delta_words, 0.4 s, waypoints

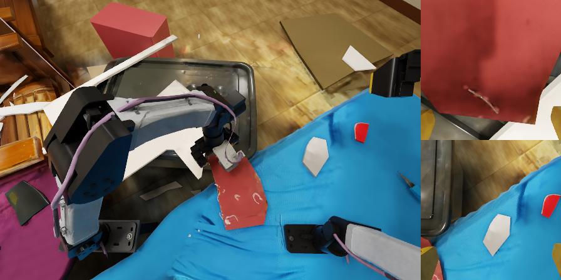R 356 249 219, 1 87 49, 100 0 -2, 94. L 20 553 193, 10 98 -18, -80 -2 -60, 94. Camera 574, 0 91 40, 100 0 0

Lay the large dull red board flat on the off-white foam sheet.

L right 4 down 9 away 2 ccw 1 tipright 1
